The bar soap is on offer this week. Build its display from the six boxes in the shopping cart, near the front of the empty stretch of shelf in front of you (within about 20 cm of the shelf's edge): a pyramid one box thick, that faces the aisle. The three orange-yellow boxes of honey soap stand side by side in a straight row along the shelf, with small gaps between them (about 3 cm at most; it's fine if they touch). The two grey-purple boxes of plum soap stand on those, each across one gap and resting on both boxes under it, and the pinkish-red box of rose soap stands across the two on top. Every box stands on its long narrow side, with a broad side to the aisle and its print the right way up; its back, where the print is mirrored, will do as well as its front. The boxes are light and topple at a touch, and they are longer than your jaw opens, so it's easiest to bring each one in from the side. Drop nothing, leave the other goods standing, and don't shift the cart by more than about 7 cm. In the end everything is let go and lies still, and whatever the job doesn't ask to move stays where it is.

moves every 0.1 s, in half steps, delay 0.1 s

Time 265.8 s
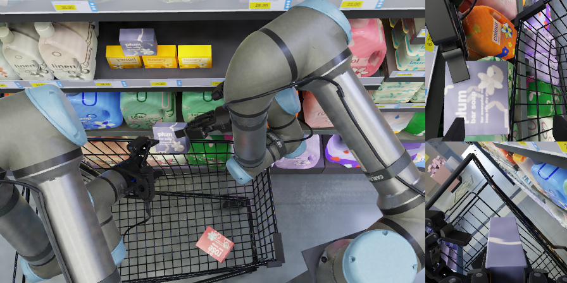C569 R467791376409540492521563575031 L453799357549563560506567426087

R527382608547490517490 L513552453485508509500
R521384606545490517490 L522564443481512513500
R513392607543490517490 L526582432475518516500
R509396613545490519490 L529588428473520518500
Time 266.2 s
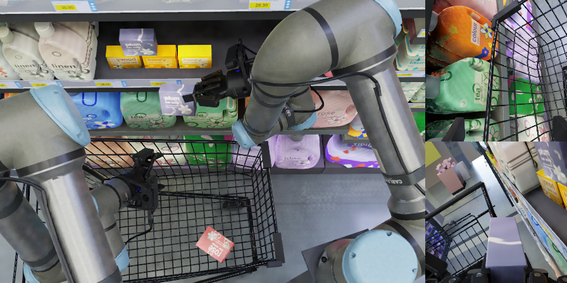C569 R471770395405532496510540591031 L456809348548572551497559419087

R500422620549488513490 L531596428471522520500
R496446624554488507490 L532596432471522520500
R491482610548490499490 L534600438471522518500
R490500594538492496490 L536600438471524516500
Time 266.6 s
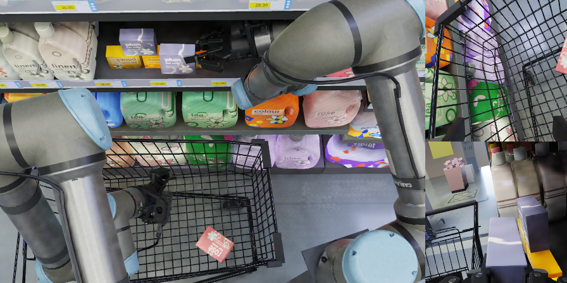C569 R471759419404527499501508600031 L463829334544586527476540411087

R492516562520496493490 L538602442473524516500
R493514548512498497490 L538602444473524516500
R497510522 L537602450473522516500
R497508510 L537604452471522516500
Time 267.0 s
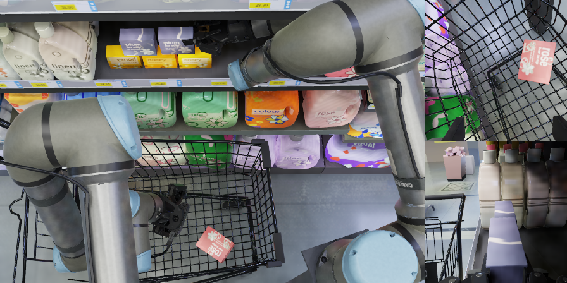C569 R470761427404529500500500600031 L469844326538592509462524411087

R500504498 L539604456473524516500
R500504498 L539606456473524514500
R500504498 L536600462475522512500
L534596468475520510500
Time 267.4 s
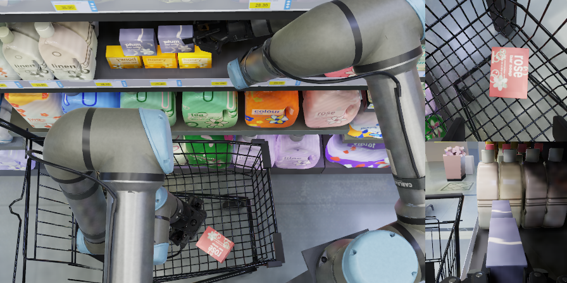C569 R470761427404529500500500600031 L476863318530595488448506415087

L527580478481514509500
L521568481490508505500
L513546487
L509532491
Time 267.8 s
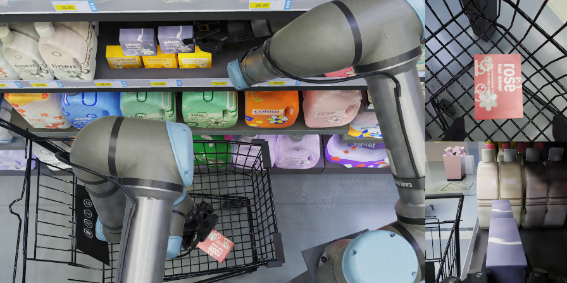C569 R470761426404529500500500600031 L481875315525594479442497418087

L502516496
L500510496
L498504498
hold
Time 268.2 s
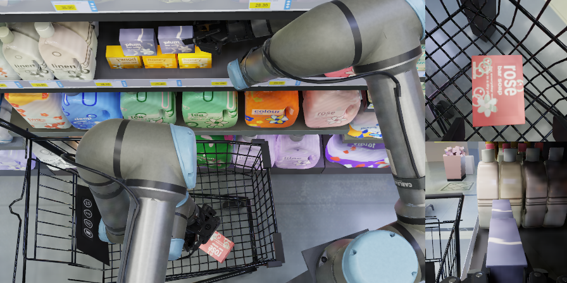C569 R470761426404529500500500600031 L481877315525595479442497418087

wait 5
R496504500 L502510498
R494508500 L506518498
R494512502500500502490 L518542497496500502500
R496510502 L528558496
R496508502 L530568494494500502500
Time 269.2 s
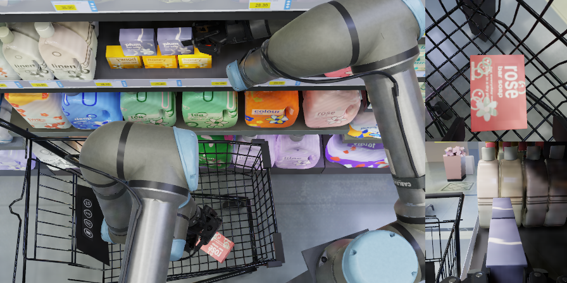C569 R469763426404528499499500600031 L484883315524594477442495418087

L527564492
R500500502500500502531 L520552493
R500500502500500500531 L517544491
R502498502500500500531 L512532495
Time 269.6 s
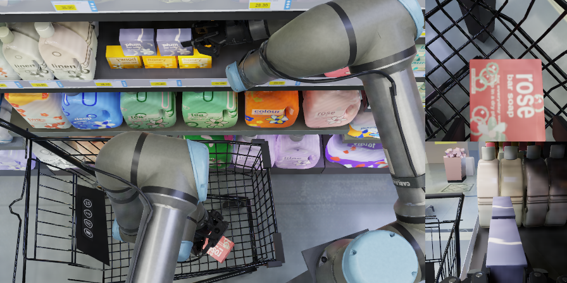C569 R469764426404528499499501600037 L487893313524594476443493418087

R502500502500500500525 L512528495
R502484500500500506511 L508514499500500500460
R500472500499500510500 L504506498500500500460
R500458500499500516500 L500498500500500498460
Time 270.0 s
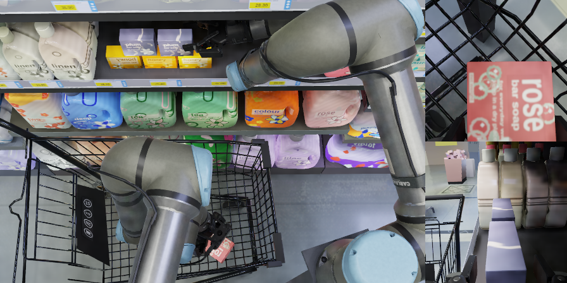C569 R469761426403525499499501600061 L489897313524594476443494418076

R498450500501500520500 L500496500500500500460
R503456490501502518500 L498484500500500500460
R507468480501504512500 L496472504500500500460
R518488461508514502500 L490440507502502500490
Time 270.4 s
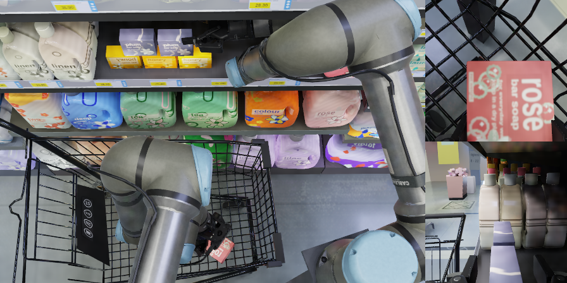C569 R470753424401515501501499600061 L488894312524594475443493418076

R527494448516524499500 L485414511504504498490
R537502422520540495500 L479388523522526499490
R542506406518548497500 L474380532540548501490
R544512378492540496500 L467376546556574505490
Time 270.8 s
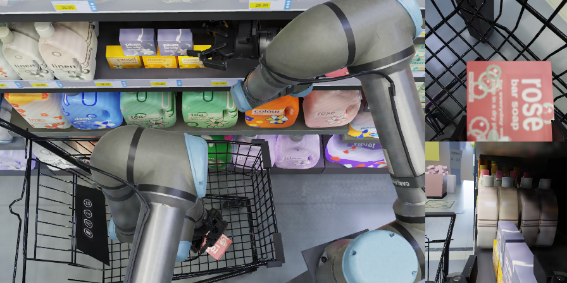C569 R476754409405515526525489596061 L484875316520597486428505431076

R543514362470528498500 L467378550560582508490
R534516348444506497500 L464380562561588516490
R528518343434492496500 L464382564561588520490
R520526345426482491500 L461382572556586530490
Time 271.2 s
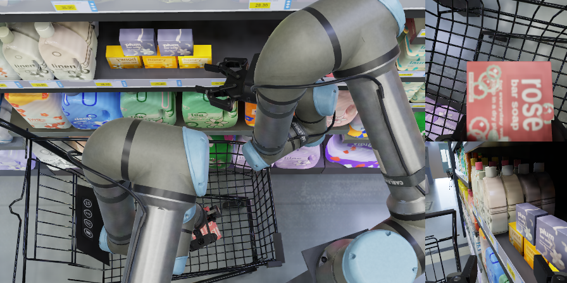C569 R482757386407525526530515594061 L478856326512599512404514476076

R516534345425482487500 L461384572554586533490
R508546368437484484500 L461386578552582541490
R505554392447486483500 L461388576549582547490
R500572440461490486500 L459388578547578555490
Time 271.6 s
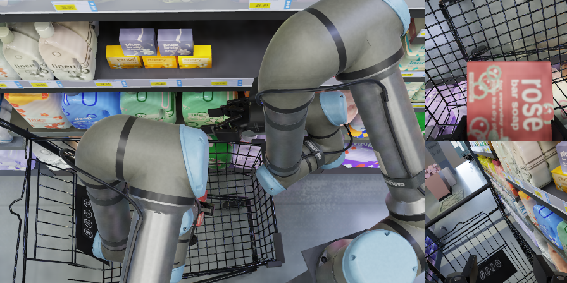C569 R484764362408539503523550584061 L471836339502592540405489529076

R498584468465490486500 L459388576544576561490
R491602513469488488500 L459392578544570567490
R486610537471484488500 L461394578542566571490
R474606538480486495500 L463400574534552560490
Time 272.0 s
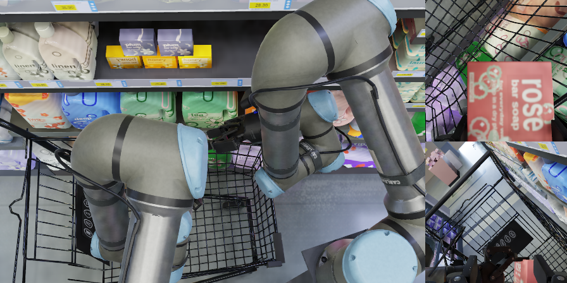C569 R482781361412545487522565573061 L463817353491576565439444557076

R467592520492488500500 L468406568525540550490
R466562498498492502500 L475430553514520525490
R470540492 L482450537507510512490
R483516491 L493476516
